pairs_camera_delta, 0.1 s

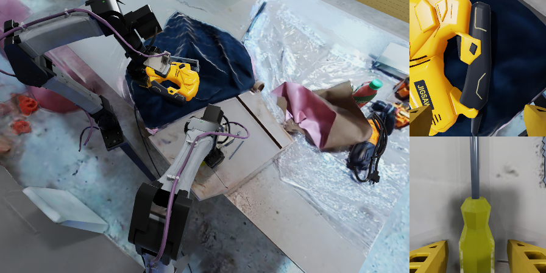R 20 70 742, 12 35 93, 65 68 -35, 45. L -183 -222 733, 24 37 90, -40 88 -26, 72. Camera 776, 0 -45 -89

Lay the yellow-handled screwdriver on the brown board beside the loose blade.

R: position x=-1 y=-6 z=-25 rotation rx=-0.6 ry=-0.2 rz=-0.1 grip=+1 | L: position x=+0 y=+0 z=+0 rotation rx=+0.1 ry=+0.1 rz=+0.0 grip=+1
